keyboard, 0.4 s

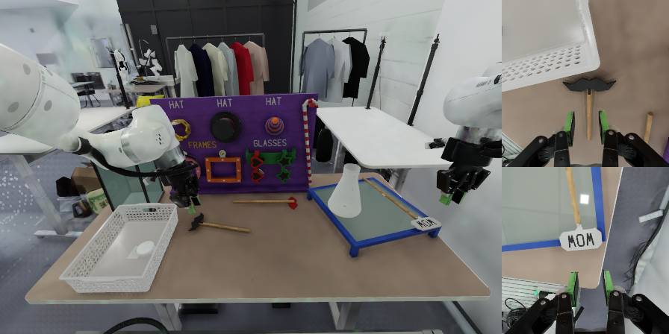R 542 398 498, -5 100 -6, 98 6 17, 32. L -209 473 594, 24 97 -6, 24 0 97, 31. Camera 558, -2 48 88, 100 4 0

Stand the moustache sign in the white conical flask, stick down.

R> d6 f1 s5 i3 q3 l2 L> d5 f4 w3 l1
